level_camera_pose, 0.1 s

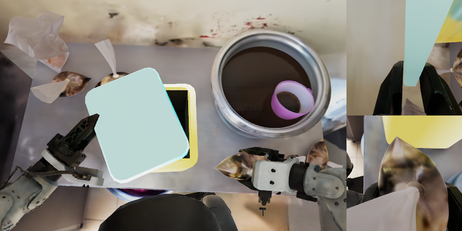R 149 559 64, -69 67 26, 15 -23 96, 52. L -149 483 142, 63 1 78, 0 100 -1, 16. Camera 662, 0 95 30, 100 0 0
R537640266431567526515477596052 L463621285563501578500600499016

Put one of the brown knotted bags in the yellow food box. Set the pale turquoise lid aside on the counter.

R537640266431567526515477596035 L463620285564500577500600499000
